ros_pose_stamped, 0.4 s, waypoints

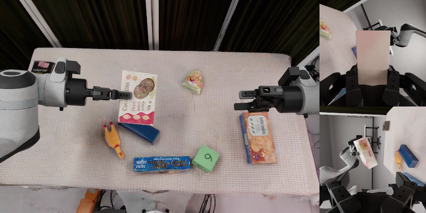R 440 -224 280, -3 99 -17, 2 -17 -99, 85. L 436 104 284, 8 -97 -23, -38 -24 89, 45. Camera 181 -4 868, 36 1 -93, 6 -100 1
right_pose: {position: {x: 0.4403, y: -0.2240, z: 0.2803}, orientation: {x: -0.765, y: -0.019, z: 0.003, w: 0.644}}
right_gripper: {position: 0.0849}
left_pose: {position: {x: 0.4362, y: 0.1040, z: 0.2842}, orientation: {x: 0.774, y: -0.126, z: 0.152, w: 0.602}}
left_gripper: {position: 0.0445}

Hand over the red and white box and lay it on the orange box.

right_pose: {position: {x: 0.4530, y: -0.1614, z: 0.2810}, orientation: {x: -0.740, y: -0.006, z: 0.007, w: 0.673}}
right_gripper: {position: 0.0850}
left_pose: {position: {x: 0.4572, y: 0.0861, z: 0.2841}, orientation: {x: 0.748, y: -0.058, z: 0.109, w: 0.652}}
left_gripper: {position: 0.0444}
